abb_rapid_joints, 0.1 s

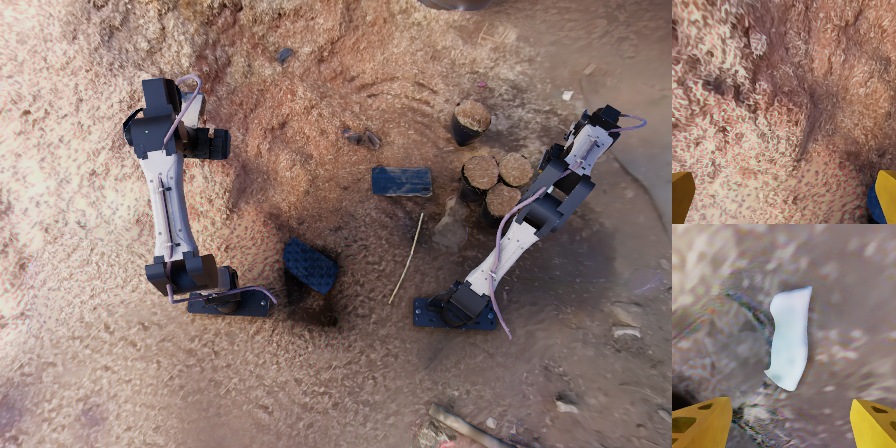R joints -36 131 113 -67 0 -14, 378 -555 65, 7 -5 -100, -37 -93 2, 60. L joints 13 77 99 -85 7 13, 274 325 308, 46 -2 -89, -1 -100 1, 94. Camera -260 -5 1227, 37 2 -93, 6 -100 0
T_ROB_R: MoveAbsJ [-36.0,131.5,113.0,-66.5,0.2,-14.1], vmax, fine, tool0;
T_ROB_R: g_MoveTo 60.2;
T_ROB_L: MoveAbsJ [13.3,77.4,98.8,-84.9,7.3,12.5], vmax, fine, tool0;
T_ROB_L: g_MoveTo 94.0;

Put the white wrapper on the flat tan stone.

T_ROB_R: MoveAbsJ [-35.9,139.4,120.3,-72.4,0.0,-13.5], vmax, fine, tool0;
T_ROB_R: g_MoveTo 60.4;
